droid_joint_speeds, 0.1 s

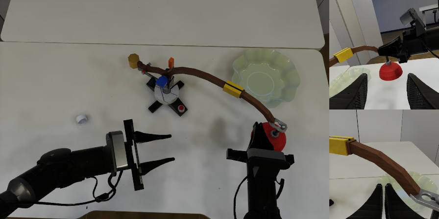R joints 38 81 -20 49 -58 -26, 334 -217 231, 99 -2 -10, -2 -100 0, 0. L joints -30 84 -39 59 -53 -26, 255 -8 282, 29 -96 -8, -94 -26 -24, 40. Camera 106 -16 863, 38 3 -93, 9 -100 0

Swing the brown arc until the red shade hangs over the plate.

[-0.15, 0.14, -0.11, -0.34, -0.01, 0.19, 1.00, 0.00, 0.00, 0.00, 0.00, 0.00, 0.00, 0.60]
